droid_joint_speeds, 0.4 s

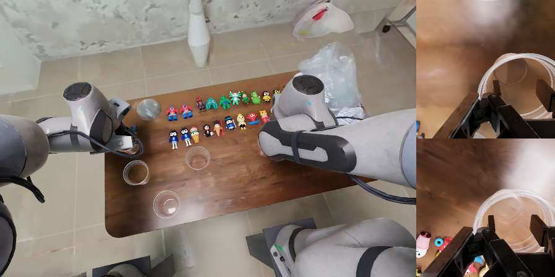R joints 7 -13 -8 -161 -4 147 -25, 365 -304 114, -2 -1 -100, -48 88 0, 49. L joints 3 14 -10 -137 4 150 -9, 500 242 69, 0 -1 -100, 1 100 -1, 49. Camera 119 -12 852, 39 -8 -92, -21 -98 0

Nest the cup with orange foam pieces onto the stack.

[0.13, -0.07, 0.21, 0.12, 0.10, -0.19, 0.49, 0.43, 0.02, -0.16, -0.03, 0.01, -0.06, -0.16, 0.04, 0.43]
